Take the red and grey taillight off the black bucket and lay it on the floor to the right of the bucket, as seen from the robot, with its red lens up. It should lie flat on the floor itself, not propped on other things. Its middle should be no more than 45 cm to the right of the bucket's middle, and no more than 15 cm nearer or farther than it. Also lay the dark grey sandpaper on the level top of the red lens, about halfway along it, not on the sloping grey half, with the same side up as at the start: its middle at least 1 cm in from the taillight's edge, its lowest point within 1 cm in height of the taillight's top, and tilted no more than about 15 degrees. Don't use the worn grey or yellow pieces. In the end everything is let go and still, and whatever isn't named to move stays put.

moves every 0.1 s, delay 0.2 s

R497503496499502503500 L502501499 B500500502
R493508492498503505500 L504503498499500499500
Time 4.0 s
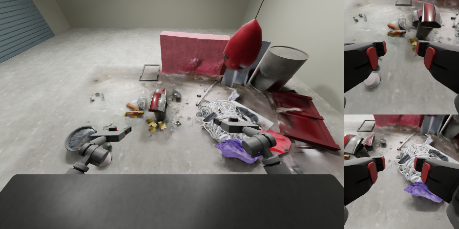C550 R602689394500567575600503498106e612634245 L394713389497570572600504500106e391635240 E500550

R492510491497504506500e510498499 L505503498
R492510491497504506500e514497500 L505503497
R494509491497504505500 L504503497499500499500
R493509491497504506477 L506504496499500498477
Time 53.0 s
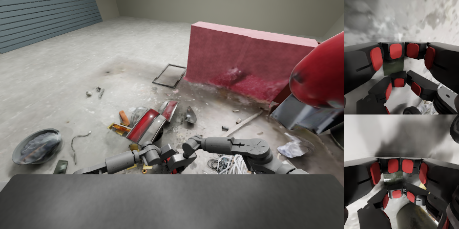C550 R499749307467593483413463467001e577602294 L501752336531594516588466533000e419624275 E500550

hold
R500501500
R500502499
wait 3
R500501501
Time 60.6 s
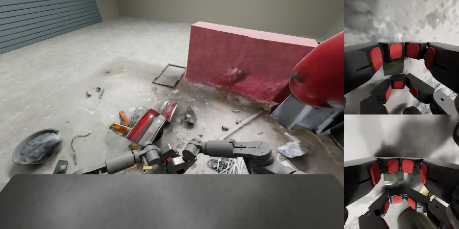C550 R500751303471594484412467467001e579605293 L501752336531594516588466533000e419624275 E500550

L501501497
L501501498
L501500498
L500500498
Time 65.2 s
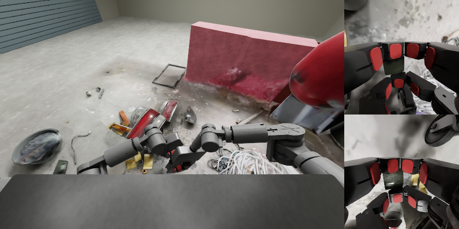C550 R505714307467593486409464478001e605592305 L510716337529595513592468521000e424618281 E500550

R499449519501508502500 L506449513500507501500
R499449518501508502500 L506450513499507501500e503456538
R497450521500507502500e500497502 L504449515499506501500e500451538
R494450522500507502500e492502500 L501450516499506502500
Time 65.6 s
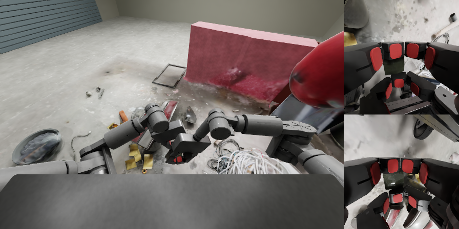C550 R505692314463592489408462489001e610589306 L513693343529595510595470511000e428605293 E500550

R483458526500507501500 L490458520499507502500
R474465531501507501500 L481464524500507501500
R479479522501504501500e474501501 L484479517500504501500
R487491512e479513495 L490491508e492484509
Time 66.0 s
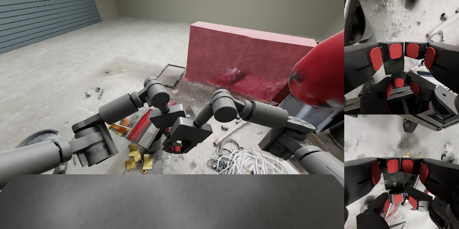C550 R499673324460591493408460499001e606586307 L510674352527596506596473500000e428586305 E500550

R490497509500501500500 L492496504499501500500e490488508
R491496510 L492496505
R491495510501501501500e486506497 L492496505
R492496509e485509495 L493497504499501500500
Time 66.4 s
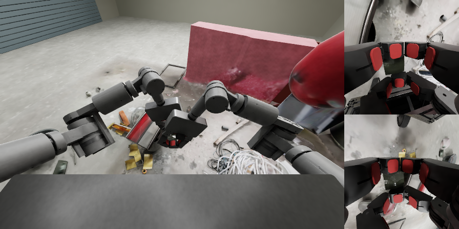C550 R493668329459591494409459502001e597586307 L505670357526596506597474496000e425579309 E500550

R493497508500501500500 L493498503
R493497508 L494497503
R494497507501501500500 L495497503
R495498506e491505497 L496499501
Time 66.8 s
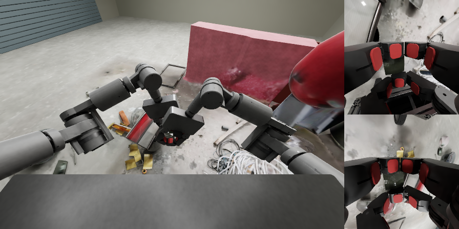C550 R490667332459591495409459503001e592587306 L502668360526596505596474495000e423577310 E500550

R496498506e490505496 L496499501
R496498505 L496499501e497493503
R496498505 L496499501e497493503
R497498505 L497498501
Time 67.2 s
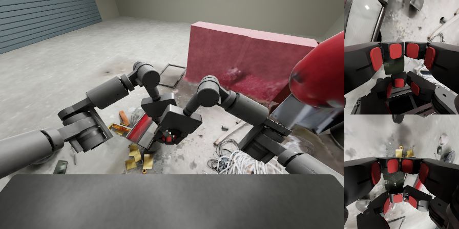C550 R487666334458591496409459504001e588587306 L500667362526596505596474495000e422575311 E500550

R497499505 L497499500
R497499505 L497500500
R498499504e493502498 L497499500
R498499504e493503498 L498499499
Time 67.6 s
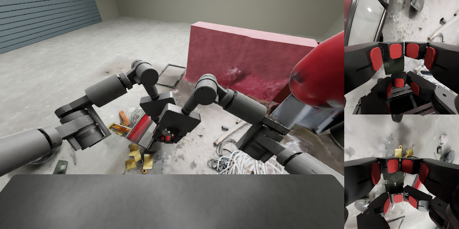C550 R486665335458591496409459504001e586586306 L498666363526596505596474495000e421574311 E500550

R498499504 L498500499
R498499504 L498500500
R498499504 L498499500
R498499504 L498499499
